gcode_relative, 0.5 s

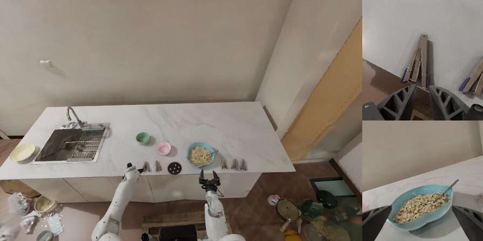R 513 -228 119, 100 -5 -5, -6 -95 -29, 76. L 580 317 35, 49 21 -85, 39 -92 0, 16. Camera -65 -10 1250, 69 -4 -72, -8 -100 -2

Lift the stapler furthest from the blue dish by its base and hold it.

T2 G91 G1 X2.4 Y-1.1 Z-16.4 A0.0 B0.0 C0.0 S14.8
